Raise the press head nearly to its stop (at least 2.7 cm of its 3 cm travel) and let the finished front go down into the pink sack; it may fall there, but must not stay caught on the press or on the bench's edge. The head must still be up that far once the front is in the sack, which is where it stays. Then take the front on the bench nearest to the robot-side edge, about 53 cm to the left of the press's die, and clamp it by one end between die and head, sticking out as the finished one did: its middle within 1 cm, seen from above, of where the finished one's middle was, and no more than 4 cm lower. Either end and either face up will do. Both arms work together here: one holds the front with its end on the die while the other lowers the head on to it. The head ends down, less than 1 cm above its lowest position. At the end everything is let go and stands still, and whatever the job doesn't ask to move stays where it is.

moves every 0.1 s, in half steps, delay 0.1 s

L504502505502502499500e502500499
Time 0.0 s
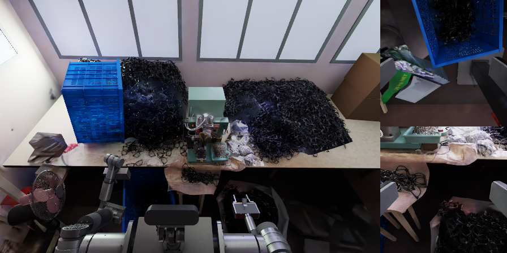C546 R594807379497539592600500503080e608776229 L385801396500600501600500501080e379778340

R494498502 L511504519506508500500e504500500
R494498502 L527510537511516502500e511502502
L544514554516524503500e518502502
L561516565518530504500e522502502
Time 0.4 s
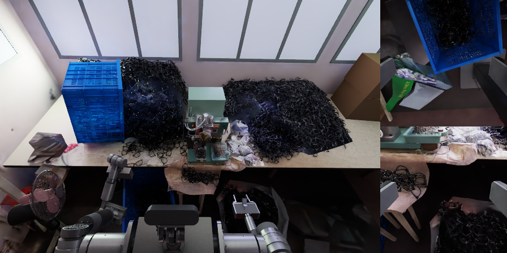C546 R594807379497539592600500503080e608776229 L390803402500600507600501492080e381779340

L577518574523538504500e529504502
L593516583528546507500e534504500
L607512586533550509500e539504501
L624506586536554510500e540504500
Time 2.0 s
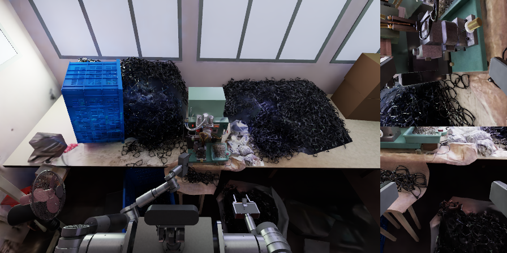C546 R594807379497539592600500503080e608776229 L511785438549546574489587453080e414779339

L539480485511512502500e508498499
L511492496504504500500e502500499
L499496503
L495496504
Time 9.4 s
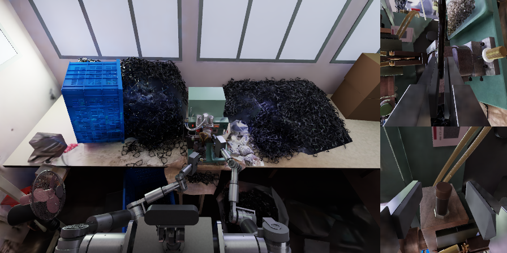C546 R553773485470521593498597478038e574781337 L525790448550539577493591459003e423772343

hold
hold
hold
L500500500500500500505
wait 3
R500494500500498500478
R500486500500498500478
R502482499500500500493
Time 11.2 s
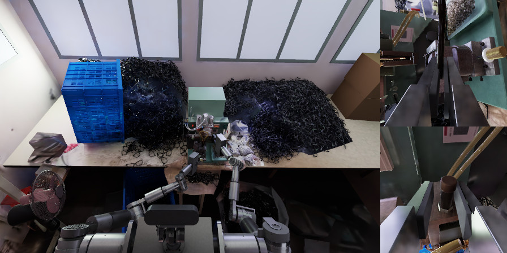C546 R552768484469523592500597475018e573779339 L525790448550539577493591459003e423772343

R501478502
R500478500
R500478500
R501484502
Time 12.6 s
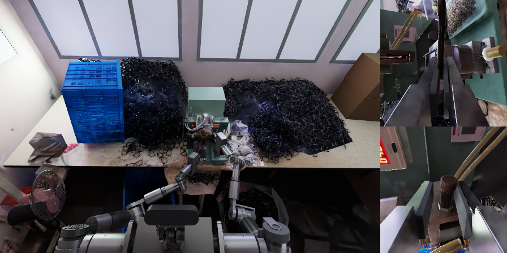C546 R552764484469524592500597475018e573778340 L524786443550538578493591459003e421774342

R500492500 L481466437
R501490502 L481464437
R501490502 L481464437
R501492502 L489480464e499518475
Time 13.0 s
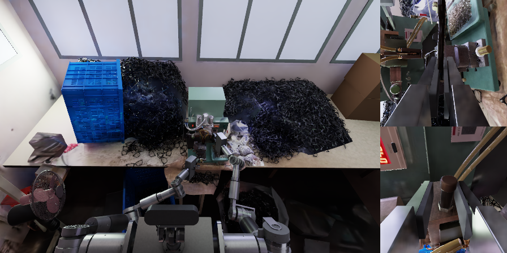C546 R552764484469524592500597475018e573778340 L519778430550538578493591459003e418779337

R501494502 L498496490e506510483
R500492500
R500492500
R501494502
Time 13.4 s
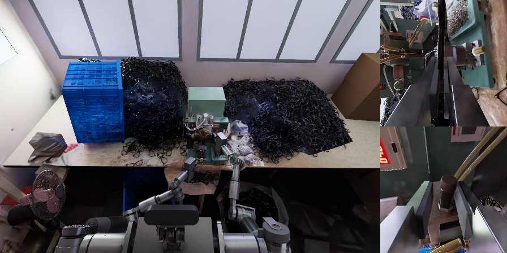C546 R552764484469524592500597475018e573778340 L519778428550539577493591459003e417780335

R501494502
R500494500
R500492500
R501492502 L500508500499500503500e500500500
R501494502 L501528502497504510500e498496507
R500494500 L500552504491510516500e493492515
R500492500 L494574507488512524500e490486525
R501494502 L486586507485516529500e486482531
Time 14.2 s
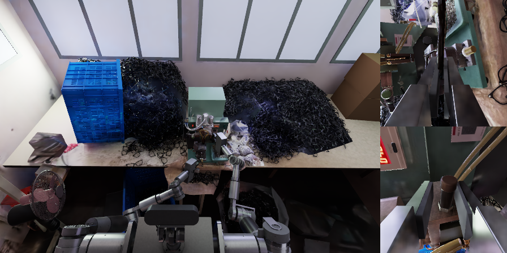C546 R552764484469524592500597475018e573778340 L519788428550549571480587455003e417779338

R501494502 L481596505481520530500e485478533
R500492500 L472598504481520530500e484474538
R500492500 L464596501480522531500e482472539
R501494502 L458588496479522529500e482470539
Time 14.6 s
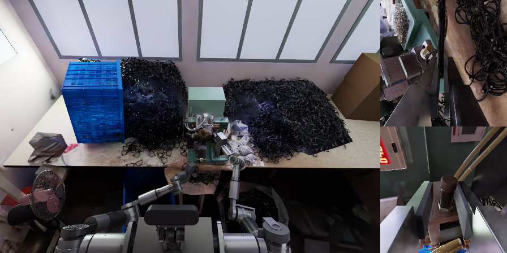C546 R552764484469524592500597475018e573778340 L515808427547568556455573449003e414775344

R501494502 L457574495479520523500e484470536
R500492500 L457562493479520518500e485470533
R500492500 L459548494482518515500e486472531
R501494502 L466536496485514512500e490476525
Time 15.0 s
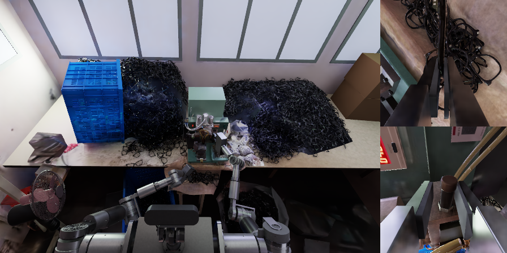C546 R552764484469524592500597475018e573778340 L505825424542584534433554448003e411768352

R501494502 L473524497488510509500e494482517
R500494500 L485510499493506505500e495488510
R500494500 L494502502e496496506
R501492502
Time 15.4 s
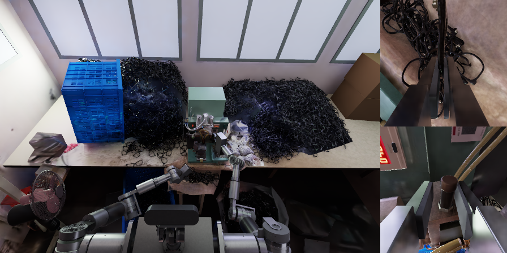C546 R552764484469524592500597475018e573778340 L502829424540588526429548449003e410765355

R501492502
R500494500
R500494500
R501492502
R501492502
R500494500
R500494500
R501494502 L500500500500500500540
R501492502 L500500500500500500540
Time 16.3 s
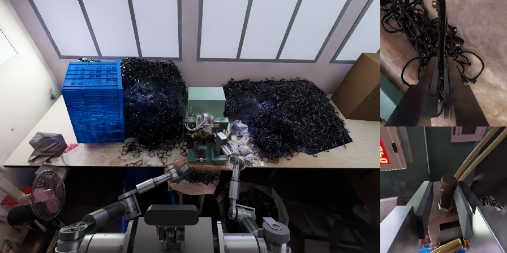C546 R552764484469524592500597475018e573778340 L502829424540588526429548449012e410765355

R501492502 L498500501500500500540
R500494500 L500500500500500500531
R500494500 L500500500500500500515
R501494502
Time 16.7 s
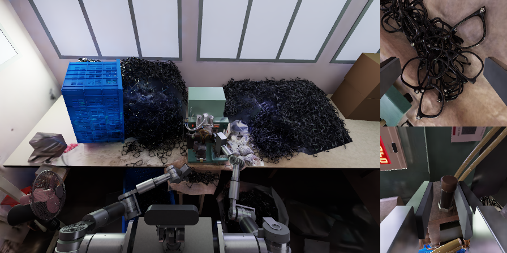C546 R552764484469524592500597475018e573778340 L501829424539588526429547448073e409766355

R501492502
R500492500
R500494500
R501494502
R501494502
R500494500
R500492500
R501492502 L471464485503500497500
R501494502 L443430472506502493500
R500494500 L429424471506502493500e427538472
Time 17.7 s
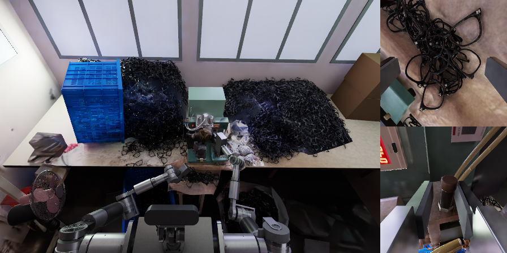C546 R552764484469524592500597475018e573778340 L496821421542586528429550451073e403768353

R500492500 L425426470505500496500e441538467
R501492502 L432424468505500492500
R501494502 L433422469505502492500
R500494500 L458458484
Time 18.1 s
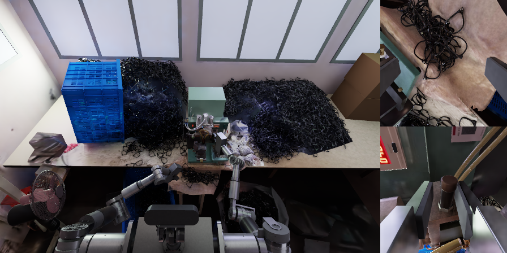C546 R552764484469524592500597475018e573778340 L481804414546583531431555453073e391773349

R500494500 L487492499e500510489
R501494502 Le511510489
R501492502 L503500497
R500492500
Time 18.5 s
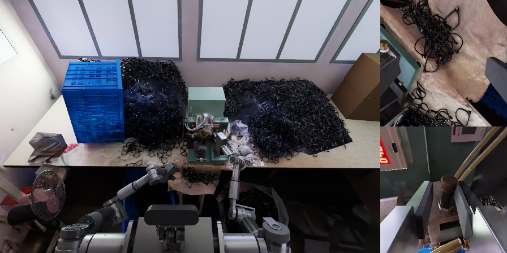C546 R552764484469524592500597475018e573778340 L479803414546583531431555453073e387774348

R500494500
R501494502
R501492502
R500492500 L500502504e500500500
R500494500 L497504514504498499500e496500500
R501494502 L491506527506494498500e489500500
R501492502 L484510538506490498500e485498501
R500492500 L477514551507486497500e479496501
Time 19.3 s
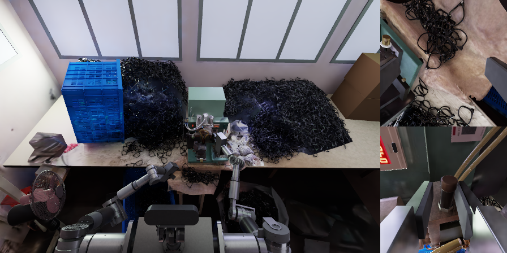C546 R552764484469524592500597475018e573778340 L479804418547581534434558453073e386774348

R500494500 L470518562509486496500e475496501
R501494502 L463520572513484495500e470494500
R501492502 L455518579515482494500e464494501
R500494500 L443518583516484496500e462490501
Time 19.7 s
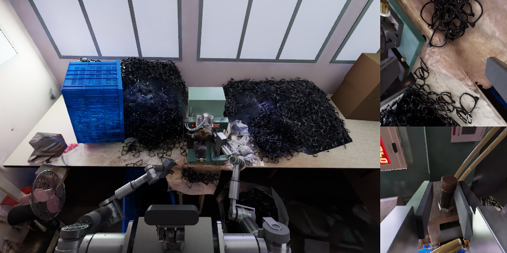C546 R552764484469524592500597475018e573778340 L472807434545575549444566451073e380773348

R500494500 L437516588518484496500e460490502
R501492502 L429514591520484497500e458488501
R501494502 L421514587522488496500e455488500
R500494500 L418510584522490496500e452486499
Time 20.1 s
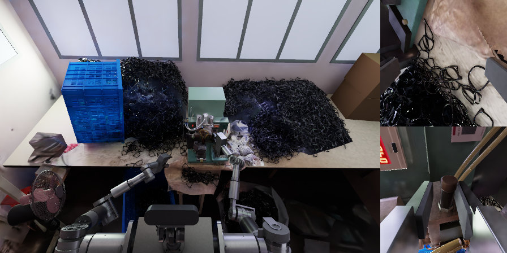C546 R552764484469524592500597475018e573778340 L459810453543563564452576457073e371771348

R500492500 L410510579521492499500e452484499
R501494502 L407506571523496498500e450482497
R501494502 L403506562521498499500e447480496
R500492500 L402508552520502501500e449478495
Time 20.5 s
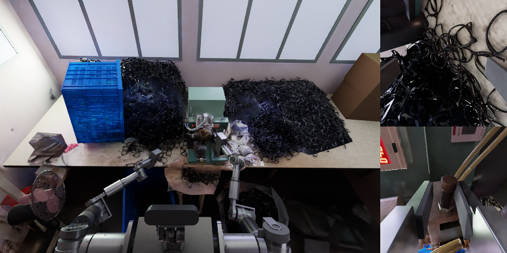C546 R552764484469524592500597475018e573778340 L443810468543552574456584467073e362768348

R500492500 L405508542517504500500e449476494
R501494502 L404512528515508501500e449476494
R501494502 L404514517511512502500e450474491
R500492500 L403518504508514504500e452474490
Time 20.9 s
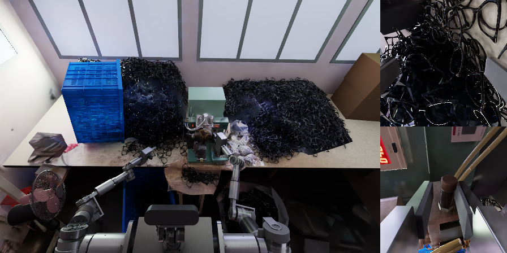C546 R552764484469523592500597475018e573778340 L422812476549540578456588482073e351762346

R500492500 L404518493506514504500e453474490
R501494502 L404526483500514504500e455474489
R501494502 L407526473497516503500e457472488
R500492500 L407528462494516507500e459472488
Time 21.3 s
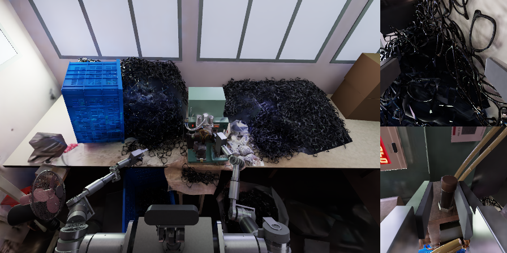C546 R552764484469524592500597475018e573778340 L404817472558540571453588490073e341757344

R500492500 L407528456491514505500e459472488
R501494502 L411526450489514504500e464472490
R501494502 L414526447486514503500e469474490
R500494500 L418522447486512503500e473476491
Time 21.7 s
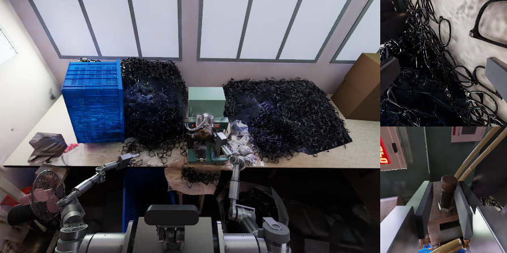C546 R552764484469524592500597475018e573778340 L387822460566546560450586488073e333751342

R500494500 L421520448484508504500e473478491
R501494502 L430516449486508503500e477480489
R501494502 L438512453488508502500e480482492
R500492500 L448508458487506500500e483484494
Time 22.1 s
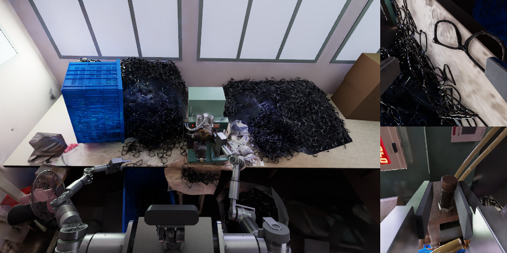C546 R552764484469523592500597475018e573778340 L372826449569553549448584483073e329747340

R500492500 L458506467490502502500e486488492
R501494502 L470504477493502503500e489490493
R501494502 L482502485e495494498
R500494500 L492502496e497498499
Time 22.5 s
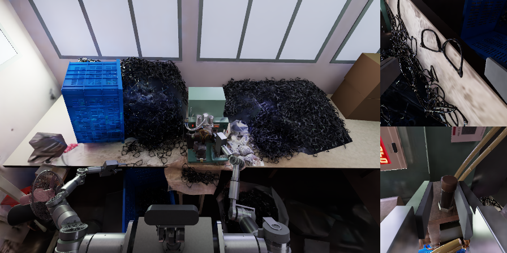C546 R552764484469524592500597475018e573778340 L366827443569557545446582479073e327745339

R500492500
R501494502
R501494502
R500492500
R500494500
R501494502
R501494502
R500494500
R500492500 L525516514500498496500e523516517
R501494502 L572546539505498492500e571540546
R501494502 L589550544505500492500e584542552
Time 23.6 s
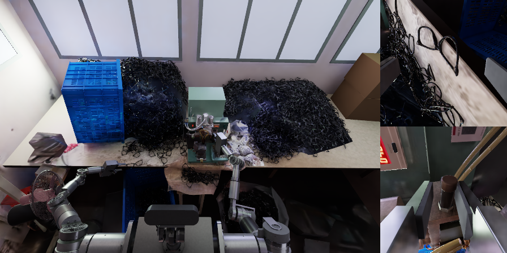C546 R552764484469523592500597475018e573778340 L370831447569555547448583480073e331747342

R500492500 L555526522e547522527
R500492500 L519504506
R501494502
R501494502
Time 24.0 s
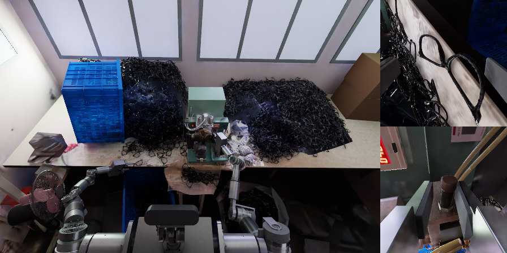C546 R552764484469524592500597475018e573778340 L378834450571552546451585480073e339751347

R500492500
R500492500
R501494502
R501494502
R500492500
R500492500 L500500500500500500495
R501494502 L500500500500500500495
R501494502 L500500500500500500489
R501492502 L500500500500500500489
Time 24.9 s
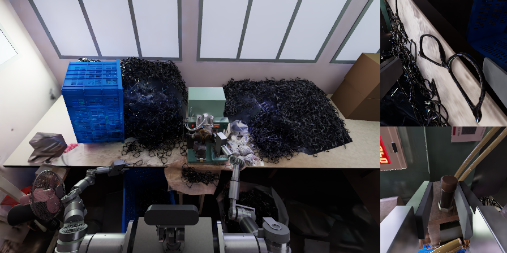C546 R552764484469524592500597475018e573778340 L378834450571552546451585480062e339751347

R500494500 L500500500500500500489
R500494500 L500500500500500500489
R501494502 L498500501500500500489
R501492502 L500500500500500500489
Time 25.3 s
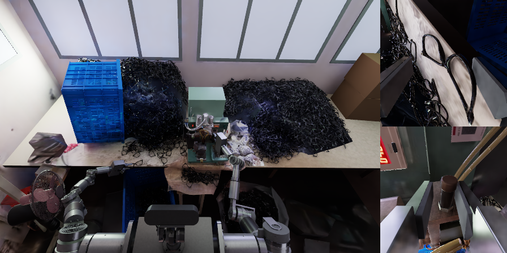C546 R552764484469523592500597475018e573778340 L378834450571552547451585480046e339751347

R500492500 L501500502501500502489
R500494500 L500500500500500500489
R501494502 L500500500500500500489
R501492502 L500500500500500500489
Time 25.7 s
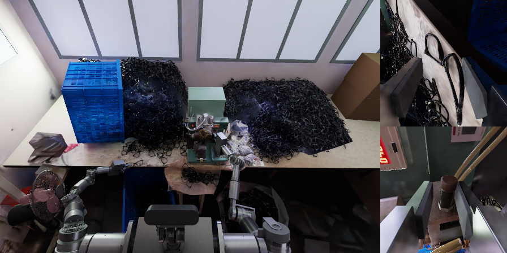C546 R552764484469524592500597475018e573778340 L378834450571552547450585480029e339751347

R500494500 L500500500500500500489
R501494502 L500500500500500500489
R501492502 L500500500500500500490
R500492500 L500500500500500500492
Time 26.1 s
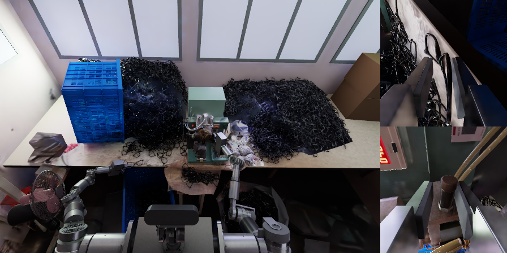C546 R552764484469523592500597475018e573778340 L378834450571552547450585480012e339751347

R500494500 L500500500500500500494
R501494502 L500500500500500500495
R501492502
R500492500
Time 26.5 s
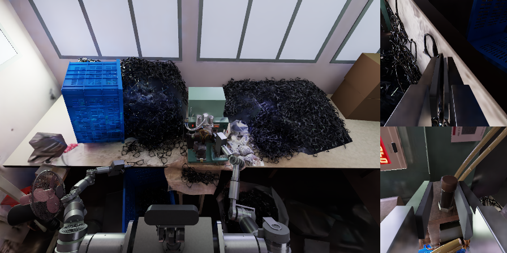C546 R552764484469524592500597475018e573778340 L378834450571552547450585480003e338750346

R500494500
R501494502
R501492502 L500500500500500500505
R500492500
R500494500
R501494502
R501494502
R500494500
R500492500
R501494502
R501494502 L504476500
R500494500 L509448501
R501492502 L525436497
R501492502 L542432497e456482469
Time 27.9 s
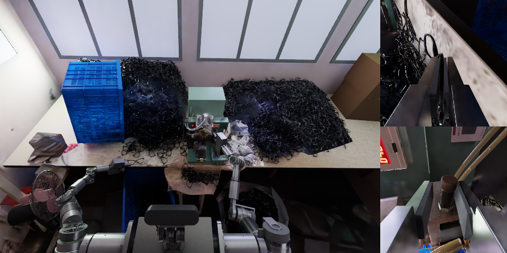C546 R552764484469524592500597475019e573778340 L381825451571552547451585480003e332747344

R500494500 L554432497e467486476
R500494500 L563428502
R501492502 L566428499
R501494502 L564428500
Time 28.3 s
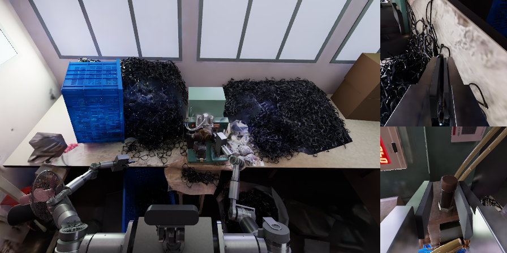C546 R552764484469524592500597475019e573778340 L395811451571552547451585480003e326743340

R500494500 L536458499e493490498
R500492500 L509486501e500506496
R501492502
R501494502
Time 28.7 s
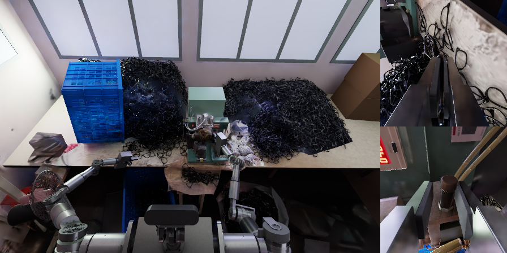C546 R552764484469524592500597475019e573778340 L399805451571552547450585481003e325740340

R501494502
R500494500
R500494500
R501492502
R501492502 L504502500e500502500
R500494500 L525510504502498499500e510512503
R500494500 L553520506506498498500e522526507
R501492502 L581528506507500497500e534538511
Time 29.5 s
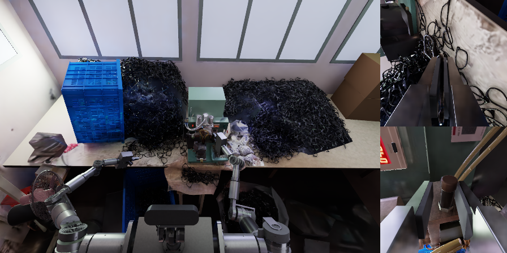C546 R552764484469524592500597475019e573778340 L403808452570551549451585482003e328744341

R501494502 L604534504507500497500e548550514
R500494500 L629534501509498496500e558560512
R500492500 L646534497511496494500e570568510
R501494502 L660528489512496491500e579574507
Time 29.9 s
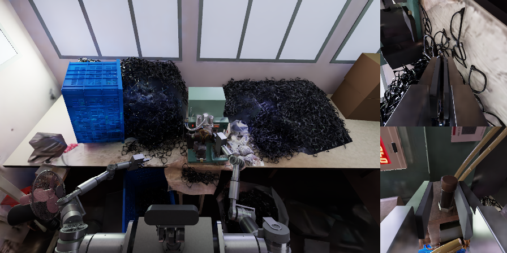C546 R552764484469524592500597475019e573778340 L428815454570546555453587487003e339755343

R501494502 L670520481512494491500e591576502
R500492500 L676510473510490492500e599576497
R500494500 L675498466509488490500e607574490
R501494502 L671484462508488488500e613570483
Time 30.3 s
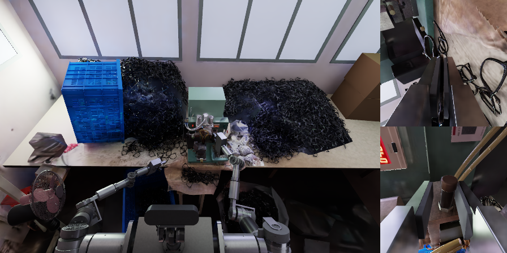C546 R552764484469524592500597475019e573778340 L462817450566537565457590492003e359770343

R501492502 L665472455506486487500e619566475
R500494500 L652462450502482489500e621558470
R500494500 L636452447500480489500e622548465
R501494502 L623444446500480487500e621538463
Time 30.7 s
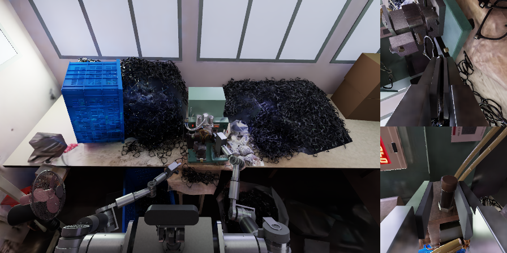C546 R552764484469523592500597475019e573778340 L492810442558531576464593490003e383781337

R501494502 L604440448496480489500e616528461
R500492500 L587440448494480489500e611520461
R500492500 L572440452492480490500e602512460
R501494502 L556446456491482493500e593504463
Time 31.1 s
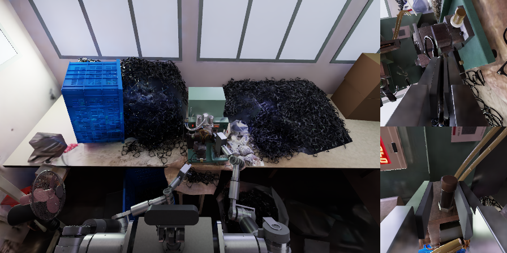C546 R552764484469524592500597475019e573778340 L509798432546530583472594481003e405786330

R501494502 L545448460491484493500e580500468
R500492500 L532456465492486495500e566496471
R500492500 L524464472492490495500e553496476
R501494502 L516476479494494496500e538496482
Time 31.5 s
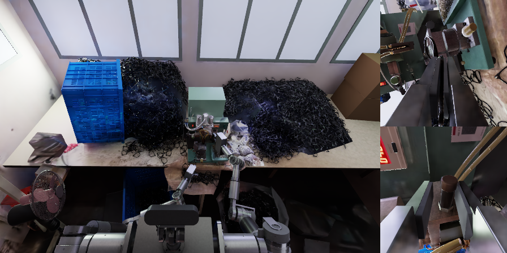C546 R552764484469524592500597475019e573778340 L515789425538534586477594473003e419786324

R501494502 L508486488497496497500e522498490
R500494500 L504494494e509498496
R500492500 L502496499
R501492502
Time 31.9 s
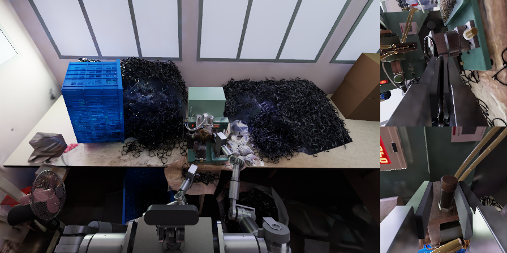C546 R552764484469524592500597475019e573778340 L516787423537535586479593471003e423785323

R501494502
R500494500
R500492500
R501494502
R501494502
R500492500
R500492500 L511502507499502503500e502492516
R501494502 L536506527498508505500e506470555
R501494502 L551504556496510508500e507442593
R500494500 L542498578497506510500e511422609
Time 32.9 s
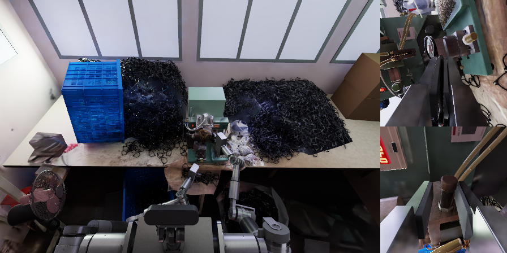C546 R552764484469524592500597475019e573778340 L521789427539538584475592470003e424782329

R500494500 L524488581499502509500e510420596
R501492502 L508484561499500509500e507440566
R501494502 L500486530e504472528
R500494500 L502492506
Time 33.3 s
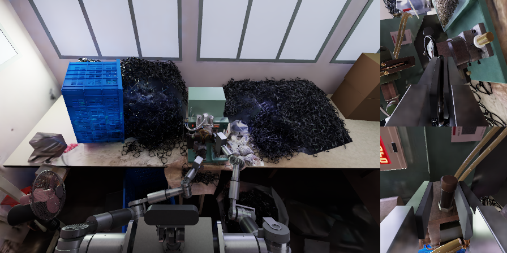C546 R552764484469524592500597475019e573778340 L525789440538542582470590468003e425769346

R500492500
R501494502
R501494502
R500494500
R501492502
R501494502
R500494500
R500492500 L502506510e501494504
R501492502 L502514527500498500500e507480514
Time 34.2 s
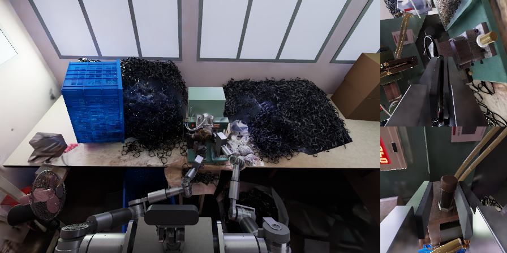C546 R552764484469524592500597475019e573778340 L526789441538542582469590468003e426767347

R501494502 L501512532501496502500e511476517
R500494500 L500502517e508486510
R500494500 L500498504
R501492502
